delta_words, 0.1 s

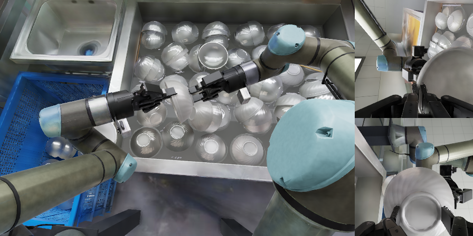R 16 570 274, -94 3 -35, -3 -100 -1, 64. L -47 502 251, 91 23 34, -21 97 -8, 7. Camera 901, -5 94 33, 100 5 0

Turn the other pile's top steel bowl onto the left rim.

R right 1 up 6 tipnear 3 tipleft 7 close 40 L right 9 up 15 away 3 tipnear 2 tipleft 7 close 7
